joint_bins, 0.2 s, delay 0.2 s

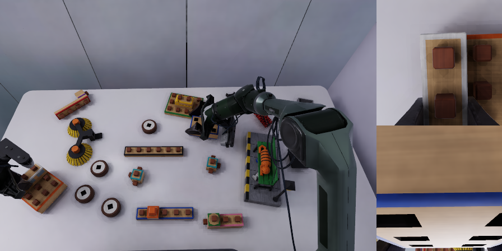R joints 13 135 -89 60 44 71, 451 -53 42, 14 69 -71, -98 19 -1, 63. L joints 41 94 -42 -25 40 91, 245 426 65, 22 -16 -96, -54 -84 2, 31. Camera 2 -33 704, 55 -1 -83, -2 -100 0

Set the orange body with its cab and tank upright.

128 128 128 128 128 128 58 128 131 130 126 124 131 1
